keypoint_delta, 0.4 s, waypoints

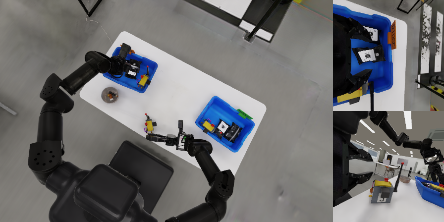R -112 1025 27, -98 9 15, 13 96 23, 40. L -236 1073 499, 21 89 40, 89 0 -46, 99. Camera 1152, 0 98 17, 100 0 0

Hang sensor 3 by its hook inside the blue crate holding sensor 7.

R500500500500495499501504501 L500556500494502502503500499
